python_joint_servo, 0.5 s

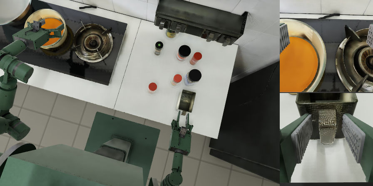R joints 62 -83 51 95 -75 -41 -98, 387 -307 67, 83 -1 -56, -1 -100 0, 37. L joints -93 -86 111 -129 12 84 -20, 619 416 258, 76 -1 -65, 1 -100 3, 85. Torso joints 344. Base. Camera 275 -100 1135, 15 4 -99, 27 -96 0
right.servo_j([1.078, -1.446, 0.883, 1.659, -1.306, -0.715, -1.702])
right.gripper.move(0.037)
left.servo_j([-1.622, -1.509, 1.936, -2.253, 0.212, 1.463, -0.346])
left.gripper.move(0.085)
torso.move(0.344)
base.move(0.000, 0.000, 0.000)

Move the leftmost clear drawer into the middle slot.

right.servo_j([1.017, -1.481, 0.815, 1.985, -1.124, -0.882, -2.086])
right.gripper.move(0.042)
